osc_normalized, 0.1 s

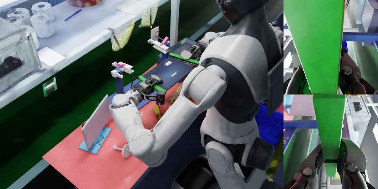R 316 -106 286, 3 100 0, 0 0 100, 18. L 305 113 287, -4 -100 4, 0 -4 -100, 9. Camera -311 890 1140, 49 -52 -69, -73 -69 0

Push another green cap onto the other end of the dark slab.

[0.000, 0.018, 0.001, 0.000, 0.000, 0.000, 0.93, 0.001, 0.000, -0.002, 0.000, 0.000, 0.000, 1.00]
